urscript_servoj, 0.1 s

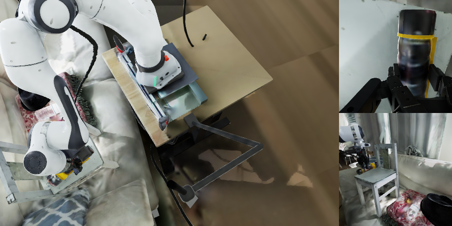R joints -17 46 41 -116 -54 130 49, 490 193 317, -10 -21 -97, -20 96 -19, 44. Camera 243 591 1358, -20 -34 -92, -86 51 0
servoj([-0.2974, 0.8087, 0.7156, -2.0296, -0.9487, 2.2717, 0.8504])
rq_move(127)

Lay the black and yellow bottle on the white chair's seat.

servoj([-0.2866, 0.8305, 0.6964, -2.0227, -0.9649, 2.2878, 0.8603])
rq_move(243)
